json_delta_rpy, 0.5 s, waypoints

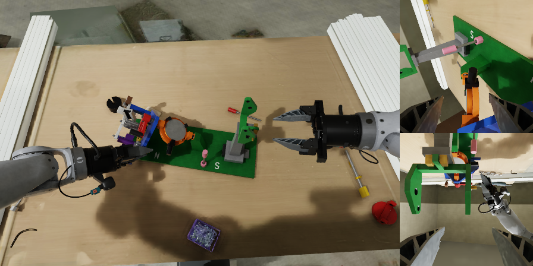R 347 -175 277, 20 94 -26, -98 21 0, 50. L 367 149 150, 32 -84 -43, 12 49 -86, 49. Camera 101 15 757, 46 -2 -89, -5 -100 0

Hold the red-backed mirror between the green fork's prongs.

{"right": {"position": {"x": -25.2, "y": -148.6, "z": -152.8}, "rotation": {"roll": -30.9, "pitch": 22.5, "yaw": -33.2}}, "left": {"position": {"x": 0.1, "y": 0.0, "z": 0.1}, "grip": 0.60}}
